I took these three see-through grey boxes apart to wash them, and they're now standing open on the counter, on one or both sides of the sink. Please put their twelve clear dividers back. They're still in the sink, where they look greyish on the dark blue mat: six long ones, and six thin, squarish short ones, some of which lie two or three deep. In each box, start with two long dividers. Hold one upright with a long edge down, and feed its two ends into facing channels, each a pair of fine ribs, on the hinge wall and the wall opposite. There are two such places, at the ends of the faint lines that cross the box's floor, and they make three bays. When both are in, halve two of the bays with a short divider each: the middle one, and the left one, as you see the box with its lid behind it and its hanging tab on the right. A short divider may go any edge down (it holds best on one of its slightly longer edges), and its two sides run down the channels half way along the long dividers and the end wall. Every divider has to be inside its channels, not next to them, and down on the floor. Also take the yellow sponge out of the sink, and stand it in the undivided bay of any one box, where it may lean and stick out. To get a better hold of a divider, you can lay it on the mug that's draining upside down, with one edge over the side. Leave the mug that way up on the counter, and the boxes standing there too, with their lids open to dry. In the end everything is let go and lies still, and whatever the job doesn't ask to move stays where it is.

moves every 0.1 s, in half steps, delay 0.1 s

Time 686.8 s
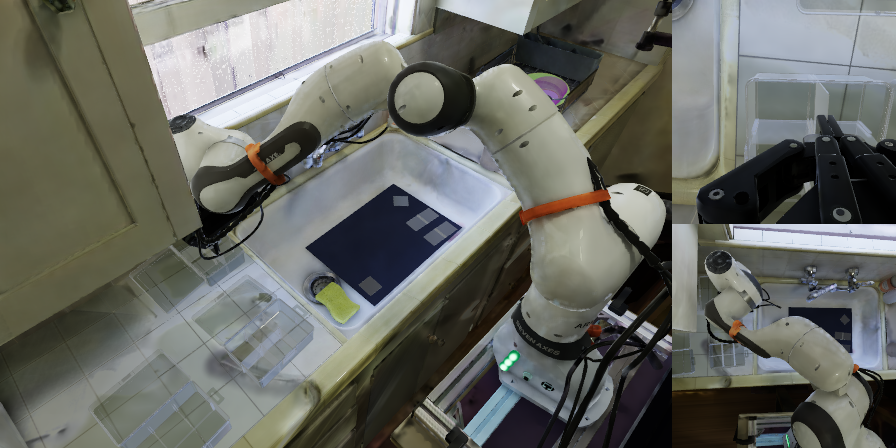C546 R428699417501600498435499424001e538589402

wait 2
R500504500
R500510500
R500516500
R500522500
R500522502
R500522502
R498516502
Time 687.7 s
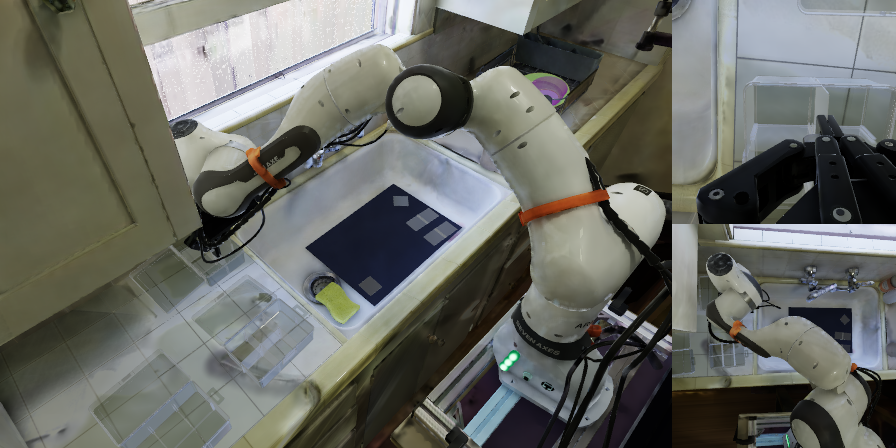C546 R428702417500600497435498424001e537590402

R498514502
R498512500
R498512500
R498512500
R500512502
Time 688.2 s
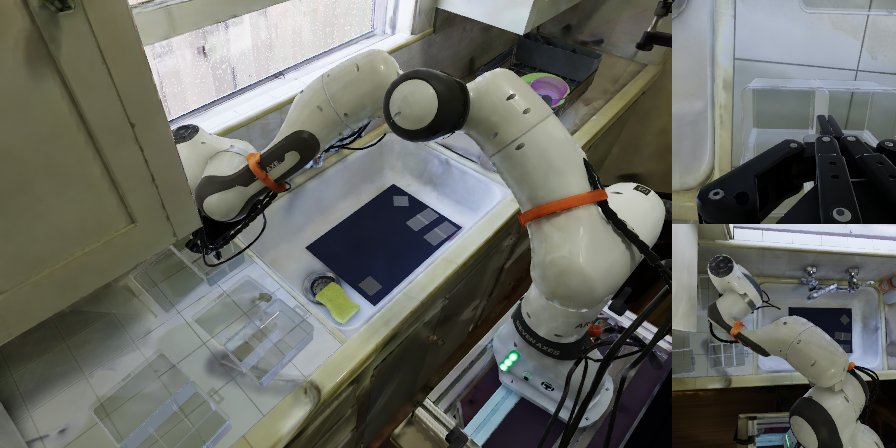C546 R428704417500600497435498424001e537591402

R500512502
R500508502
R498506502
hold
hold
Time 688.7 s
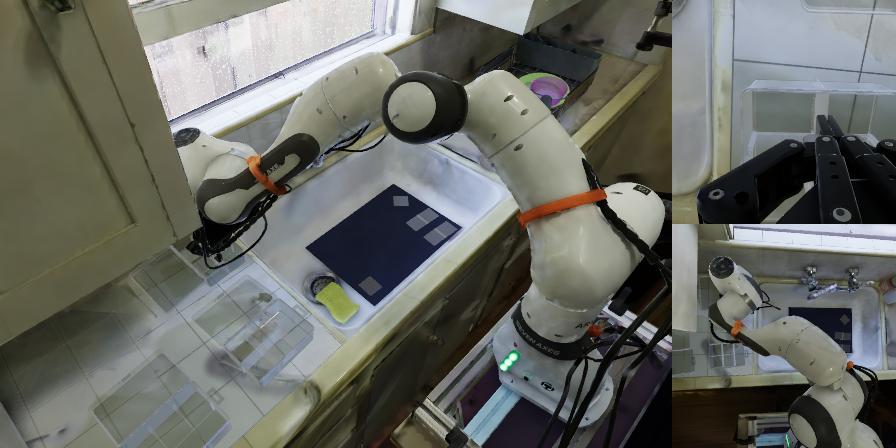C546 R428706417500600497435498424001e536592402

hold
hold
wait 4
R502500500500500500517
R502500500500500500517
R502500498500500500515
